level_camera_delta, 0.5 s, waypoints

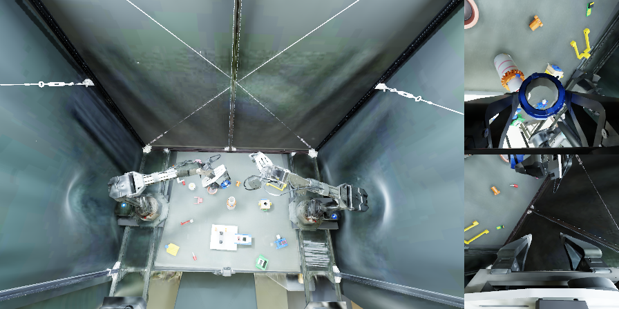R 139 851 373, -45 67 59, -53 -73 43, 63. L -4 1021 309, 59 80 -9, 74 -50 45, 54. Camera 1252, 3 90 43, 100 -3 0

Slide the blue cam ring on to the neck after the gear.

R475499440525485521501 L507430474474494470488
